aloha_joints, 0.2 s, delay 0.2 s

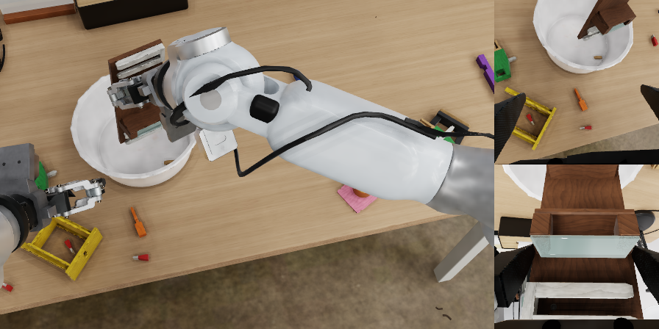R joints 36 81 -55 66 -45 40 -51, 727 109 257, 63 30 -71, -32 94 11, 82. L joints -64 -25 90 -102 -140 42 -29, 587 231 235, 55 -31 -77, -19 -95 24, 101. Camera 181 80 1010, 44 -11 -89, -24 -97 0
[-1.116, -0.434, 1.579, -1.786, -2.447, 0.725, -0.508, 1.00, 0.624, 1.407, -0.961, 1.145, -0.787, 0.696, -0.884, 0.81]

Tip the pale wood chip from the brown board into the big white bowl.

[-1.116, -0.434, 1.579, -1.786, -2.447, 0.725, -0.508, 1.00, 0.658, 1.328, -0.876, 1.139, -0.251, 0.480, -1.239, 0.41]
